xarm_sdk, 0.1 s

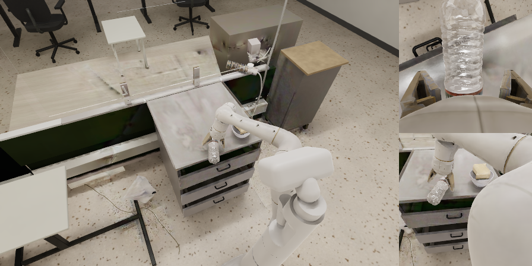R 593 90 37, -5 27 -96, 31 92 24, 116. Camera -174 435 1138, 62 -21 -76, -32 -95 0
arm.set_servo_cartesian([592.9, 90.1, 36.8, 166.1, -7.5, 163.0])
arm.set_gripper_position(584)

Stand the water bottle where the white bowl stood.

arm.set_servo_cartesian([592.8, 90.1, 32.1, 166.1, -7.5, 163.0])
arm.set_gripper_position(577)
